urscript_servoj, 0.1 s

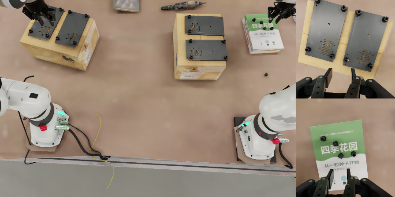R joints -5 15 -5 -119 1 132 -9, 567 -621 152, -3 -1 -100, 0 -100 1, 32. L joints -9 -30 5 -148 3 118 -6, 378 509 294, 0 0 -100, 2 -100 0, 44. Camera -278 22 1205, 33 1 -94, 5 -100 1
servoj([-0.0840, 0.2661, -0.0848, -2.0701, 0.0163, 2.3054, -0.1540]) # right
rq_move(162) # right
servoj([-0.1580, -0.5163, 0.0865, -2.5798, 0.0574, 2.0567, -0.1108]) # left
rq_move(126) # left

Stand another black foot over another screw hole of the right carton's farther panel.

servoj([-0.1251, 0.3633, -0.0859, -2.0075, 0.0462, 2.3598, -0.2326]) # right
rq_move(160) # right
rq_move(128) # left
